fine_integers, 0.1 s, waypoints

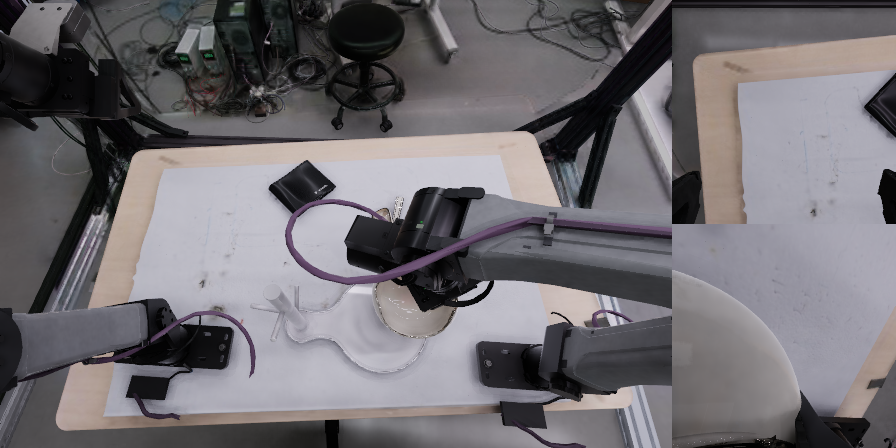R 115 -148 111, 18 -36 -91, 43 -81 40, 7. L 276 357 302, 46 0 -89, 1 -100 1, 90. Camera -35 7 616, 43 5 -90, 6 -100 -3
11550,-14759,11126,26523,6560,1246,711,27644,35657,30239,30452,164,7473,8960

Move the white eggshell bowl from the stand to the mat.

11625,-14355,11968,26768,6651,1440,0,27644,35655,30242,30452,163,7475,8960
